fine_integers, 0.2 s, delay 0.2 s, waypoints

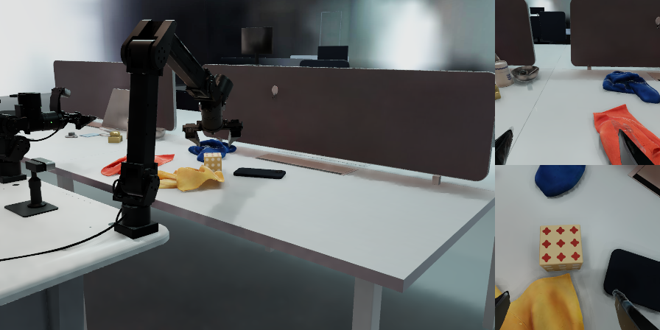R 416 -129 106, 51 45 -73, 68 -74 2, 88. L 246 294 163, 100 -1 -1, -1 -100 1, 88. Camera -553 -1076 373, 74 63 -24, 64 -76 0
41576,-12862,10589,-25267,-9972,-10056,8760,24615,29439,16252,22271,20,21983,8760

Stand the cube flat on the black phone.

42213,-11954,9860,-25061,-10550,-9138,8760,24615,29439,16257,22269,20,21985,8760
